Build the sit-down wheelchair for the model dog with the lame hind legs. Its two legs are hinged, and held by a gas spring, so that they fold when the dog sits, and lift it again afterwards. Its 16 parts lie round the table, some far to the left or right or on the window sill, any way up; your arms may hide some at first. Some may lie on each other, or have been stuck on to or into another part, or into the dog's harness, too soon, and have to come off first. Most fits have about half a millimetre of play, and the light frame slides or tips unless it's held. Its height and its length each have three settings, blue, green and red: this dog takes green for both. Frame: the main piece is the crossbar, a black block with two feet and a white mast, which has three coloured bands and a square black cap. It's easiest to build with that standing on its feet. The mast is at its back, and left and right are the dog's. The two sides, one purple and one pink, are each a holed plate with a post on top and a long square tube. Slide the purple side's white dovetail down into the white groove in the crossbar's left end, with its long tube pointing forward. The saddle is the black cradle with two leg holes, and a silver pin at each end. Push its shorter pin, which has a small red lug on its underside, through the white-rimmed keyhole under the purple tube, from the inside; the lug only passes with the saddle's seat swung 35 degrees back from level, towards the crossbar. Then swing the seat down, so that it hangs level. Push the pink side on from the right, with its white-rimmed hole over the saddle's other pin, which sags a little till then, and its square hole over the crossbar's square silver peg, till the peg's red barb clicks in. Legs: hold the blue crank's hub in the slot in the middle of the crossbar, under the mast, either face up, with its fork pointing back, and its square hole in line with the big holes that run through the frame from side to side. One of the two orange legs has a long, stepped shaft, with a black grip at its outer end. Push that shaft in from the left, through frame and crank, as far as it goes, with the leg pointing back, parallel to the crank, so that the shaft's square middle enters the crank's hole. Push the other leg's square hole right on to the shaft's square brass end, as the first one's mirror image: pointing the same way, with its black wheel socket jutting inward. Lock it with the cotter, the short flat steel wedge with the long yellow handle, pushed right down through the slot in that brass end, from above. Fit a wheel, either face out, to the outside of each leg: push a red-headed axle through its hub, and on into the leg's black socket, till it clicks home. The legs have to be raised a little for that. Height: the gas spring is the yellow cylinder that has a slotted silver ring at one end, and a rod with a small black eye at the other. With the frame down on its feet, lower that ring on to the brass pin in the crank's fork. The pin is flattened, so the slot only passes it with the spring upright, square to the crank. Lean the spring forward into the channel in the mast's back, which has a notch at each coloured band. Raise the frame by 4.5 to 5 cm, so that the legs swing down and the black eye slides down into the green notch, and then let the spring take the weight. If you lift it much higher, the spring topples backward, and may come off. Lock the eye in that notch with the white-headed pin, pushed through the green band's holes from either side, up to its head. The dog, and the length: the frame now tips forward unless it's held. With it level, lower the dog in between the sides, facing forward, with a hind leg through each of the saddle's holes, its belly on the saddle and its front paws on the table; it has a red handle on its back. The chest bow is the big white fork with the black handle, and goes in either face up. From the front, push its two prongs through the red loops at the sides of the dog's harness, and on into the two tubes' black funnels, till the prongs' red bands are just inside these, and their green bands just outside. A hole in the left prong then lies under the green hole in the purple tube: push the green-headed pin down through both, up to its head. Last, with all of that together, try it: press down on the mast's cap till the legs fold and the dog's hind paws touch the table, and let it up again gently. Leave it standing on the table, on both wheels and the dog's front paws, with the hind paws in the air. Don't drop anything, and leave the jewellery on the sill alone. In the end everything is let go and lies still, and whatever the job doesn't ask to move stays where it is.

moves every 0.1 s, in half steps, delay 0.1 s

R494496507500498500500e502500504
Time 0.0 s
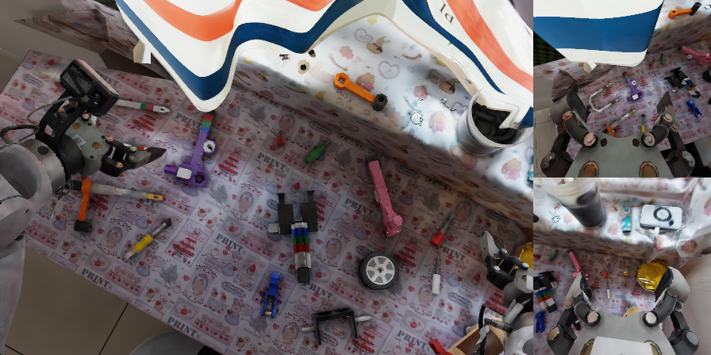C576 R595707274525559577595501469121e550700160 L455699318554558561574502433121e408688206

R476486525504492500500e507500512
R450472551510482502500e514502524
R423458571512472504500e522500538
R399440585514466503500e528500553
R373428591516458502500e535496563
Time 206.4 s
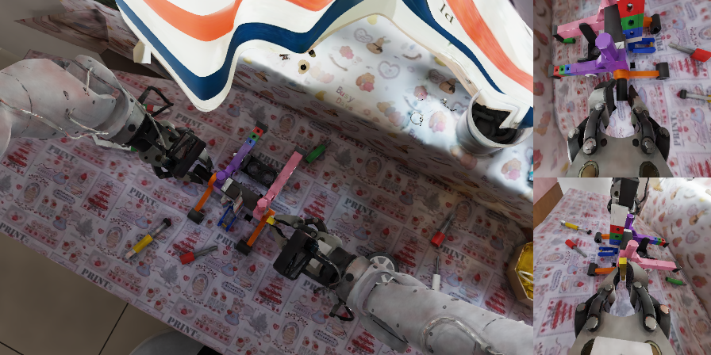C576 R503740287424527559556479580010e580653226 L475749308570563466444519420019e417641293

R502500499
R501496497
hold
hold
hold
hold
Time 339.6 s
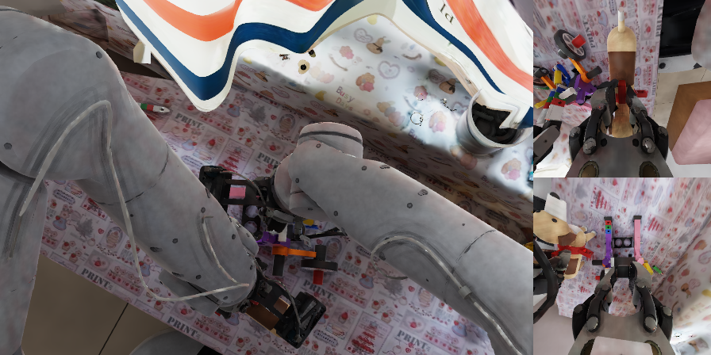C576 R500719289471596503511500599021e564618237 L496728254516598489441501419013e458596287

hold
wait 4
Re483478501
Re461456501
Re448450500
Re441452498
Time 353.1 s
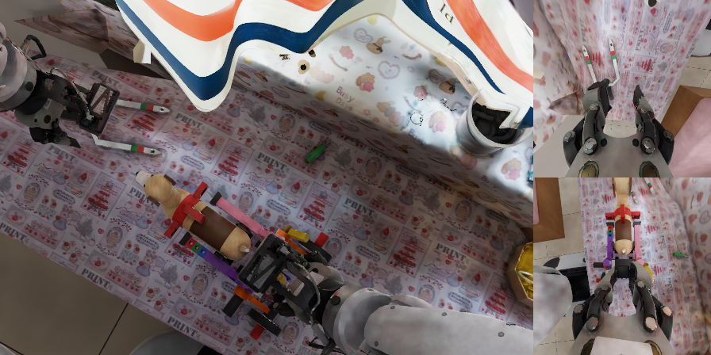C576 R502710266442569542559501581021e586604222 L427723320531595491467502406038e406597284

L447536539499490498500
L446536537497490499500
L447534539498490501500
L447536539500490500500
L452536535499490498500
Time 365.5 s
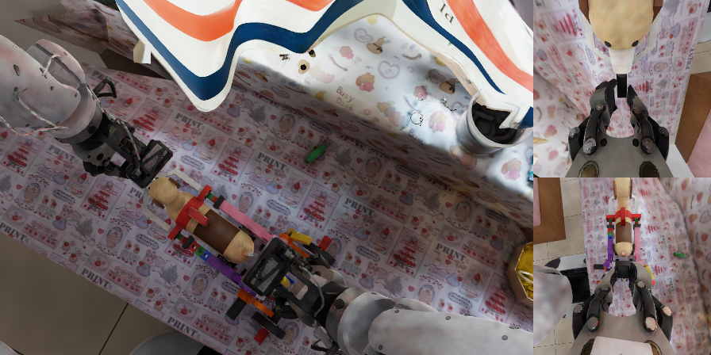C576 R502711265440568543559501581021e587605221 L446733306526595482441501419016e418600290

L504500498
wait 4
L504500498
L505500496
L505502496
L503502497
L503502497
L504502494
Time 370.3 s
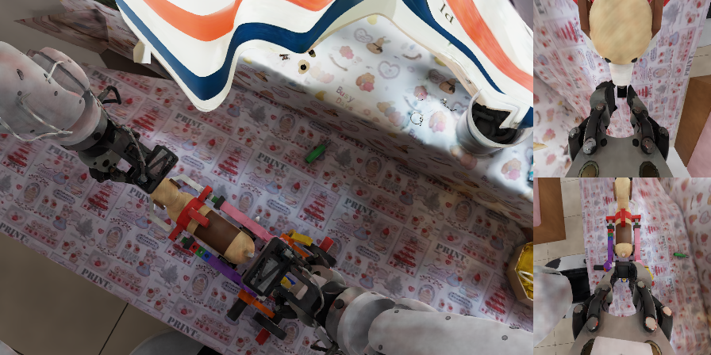C576 R502710265440568543559501581021e587605221 L448734304528594482442501418016e418601290

L495500504
L497500503
L497500503
L497500503
L497500503
L497500503
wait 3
L498500501501502502517
L498500501501502502517
L500500500500500500513
hold
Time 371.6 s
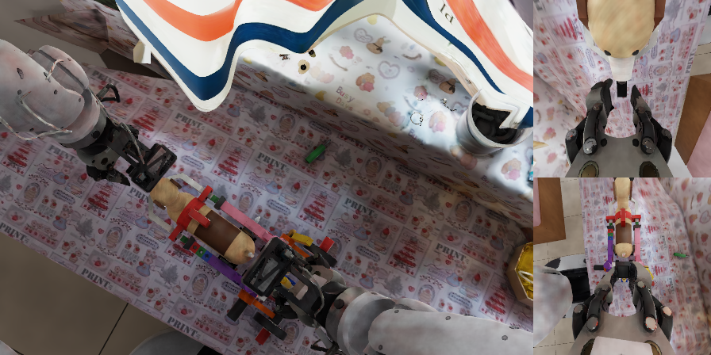C576 R502711265440568543559501581021e587605221 L447734305527595482442501419031e418600290

hold
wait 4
L493476503
L483452511
L483444516503504501500
L488446512503506501500
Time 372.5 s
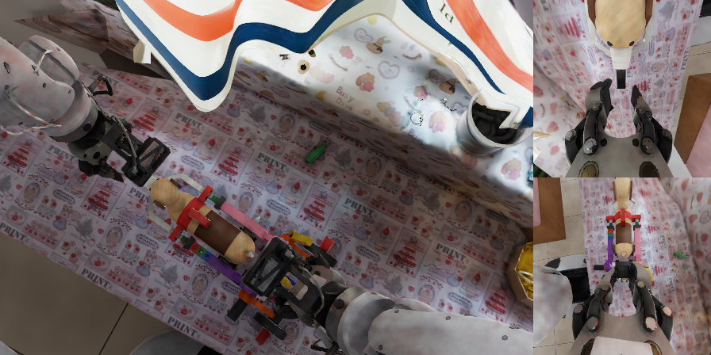C576 R502711265440568543559501581021e587605221 L445727307527595482441501419031e417596288

L503452501504514500500
L514458496509522501500
L527462487511530500500
L534466482512536502500
L537466478512536502500
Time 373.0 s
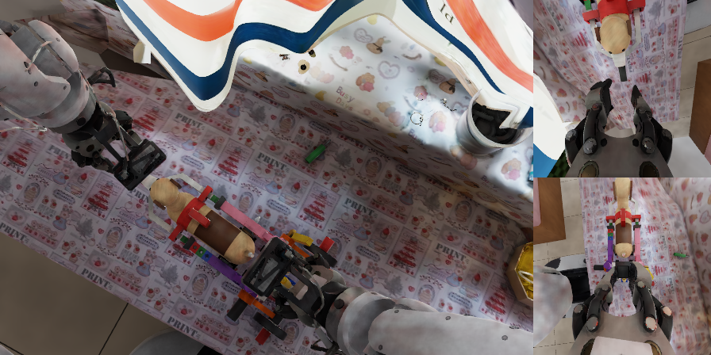C576 R502711265440568543559501581021e587605221 L448717305522596483425506434031e419586283

L539466479513536499500
L537468480513538501500
L537468478513538501500
L539466479513538501500
L537466478513536501500
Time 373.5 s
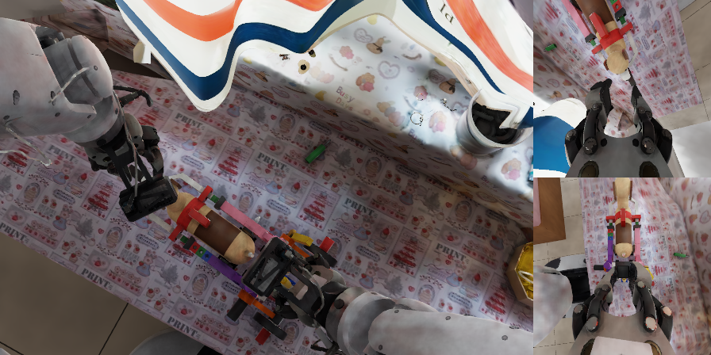C576 R502711265440568543559501581021e587605221 L456710300517598487409511460031e424578278

L539466479513538499500
L538468478513538499500
L539468479513538501500
L537468478513538501500
L537468480513536501500
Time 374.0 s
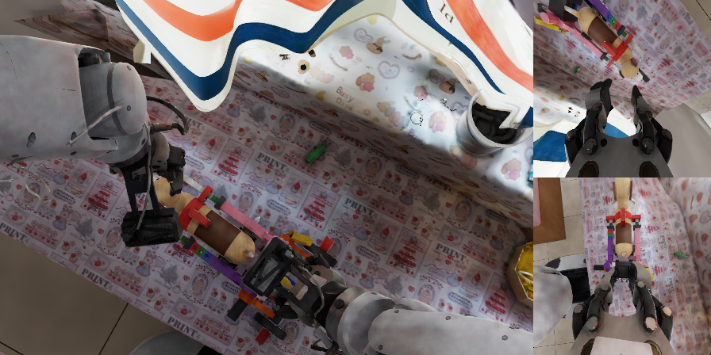C576 R502711265440568543559501581021e587605221 L465702295513599493401513493031e430570271

L537468480513536501500
L541476485513538501505
L544488491512538502505
L550512505512536502500
L555532518511534500500
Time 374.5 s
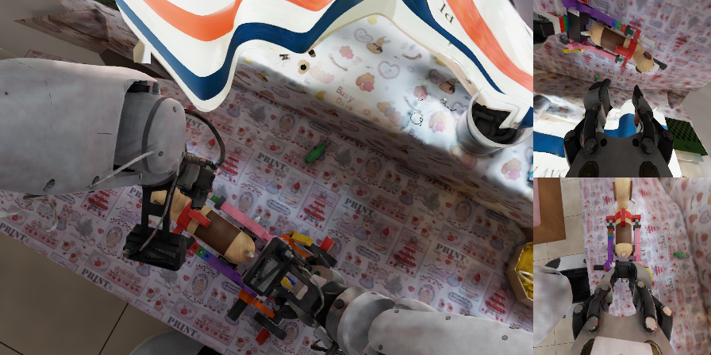C576 R502710265440568543559501581021e587605221 L476697292511599500404511527036e436566266

L536526513506520500500
L530532516504516500500
L539542525507520501500
L546550528509522501500
L546552528509524501500
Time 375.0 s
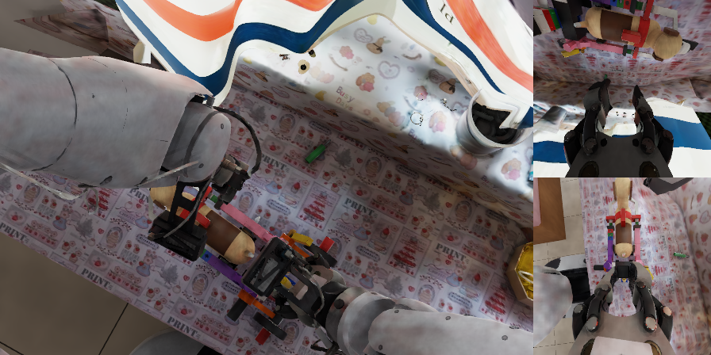C576 R502710265440568543559501581021e587605221 L486705297512599505412508546036e448573273

L546552527507522501500
L546552527506522500500
L528532516504514500500
L528532516503512501500
L540542524506518500500
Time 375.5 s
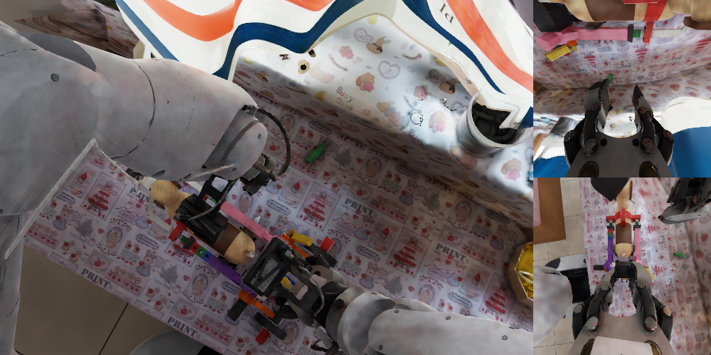C576 R502710265440568543559501581021e587605221 L496717304512599509421504561036e460584279

L546552527506522500500
L547552524504518500500
L547552524504512500500
L545550520504512500500
L546550518503508501500
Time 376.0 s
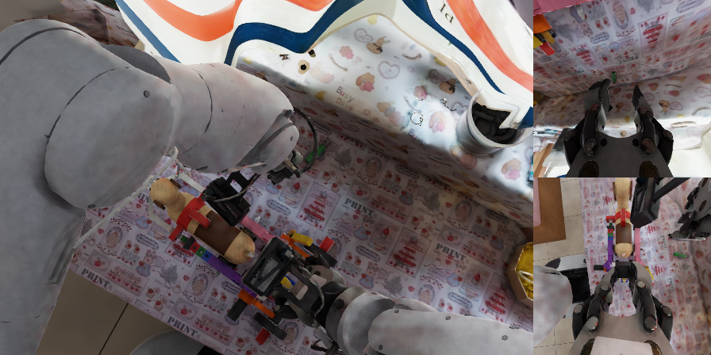C576 R502710265440568543559501581021e587605221 L506728311514598512430501571036e468595282

L545548516
L542544513
L525528507
L522522506
L523522508
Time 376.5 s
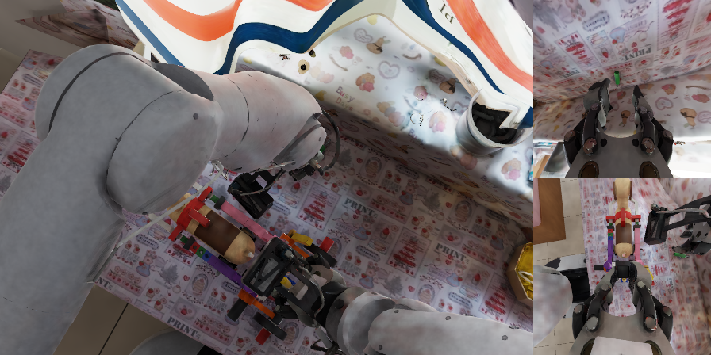C576 R502710265440568543559501581021e587605221 L515738315513598512431500573036e475608283

L522522506
L517518504
L514514503
L512512502
L512512502
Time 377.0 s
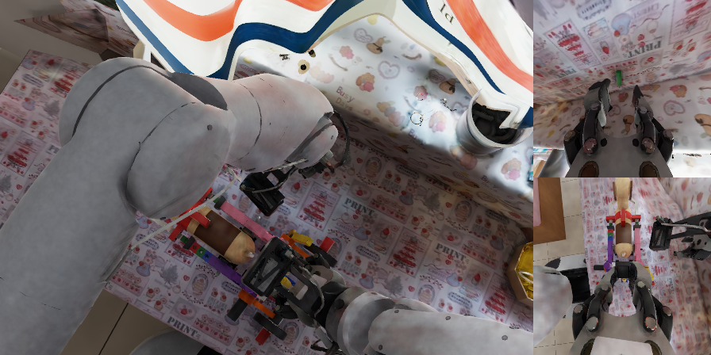C576 R502710265440568543559501581021e587605221 L519743316513598512432500573036e477613283

L510510502
L510510502
L510510502
L506506500e494512507
Le492506508
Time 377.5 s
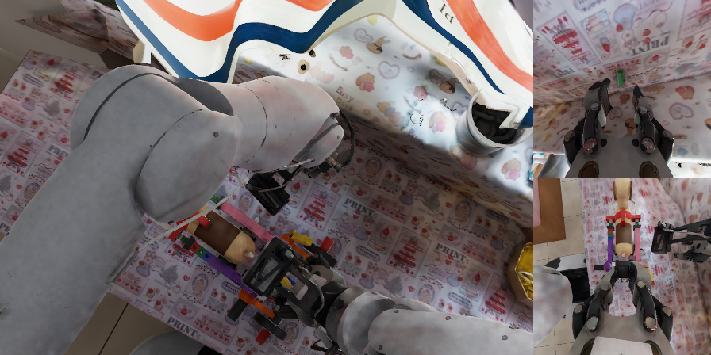C576 R502710265440568543559501581021e587605221 L521745317513598512432500573036e478616283

L504500498
hold
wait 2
L502506499
L504510498
L504512498500502500500
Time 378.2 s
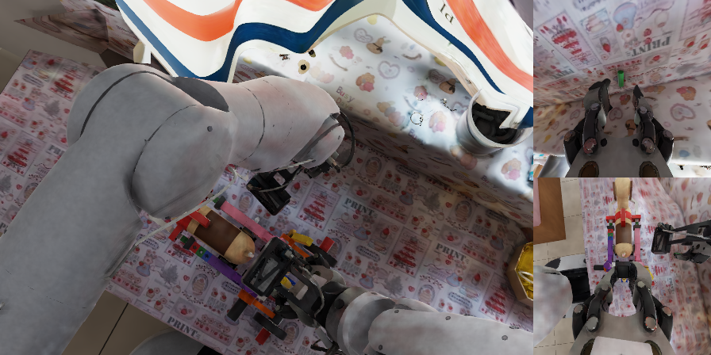C576 R502710265440568543559501581021e587605221 L521746317513598512431500573036e477617284

L504512498
L502510499
L502510499
L503512501
L502514499
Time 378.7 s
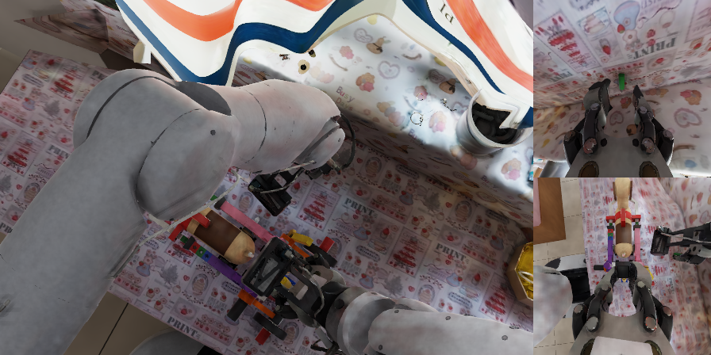C576 R502710265440568543559501581021e587605221 L522748317514598512432501573036e477620284

L502512499
L502512499
L502512499
L500512500
L500508500e492512506
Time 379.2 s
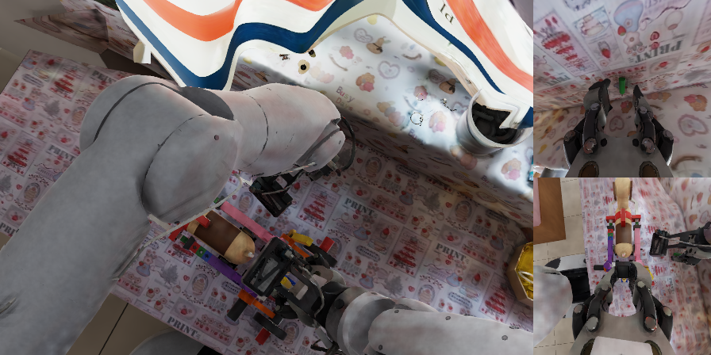C576 R502710265440568543559501581021e587605221 L522751317514598512432500573036e478623284

L500508500e492514506
L504510498
L504512500
L503512501
L503512501
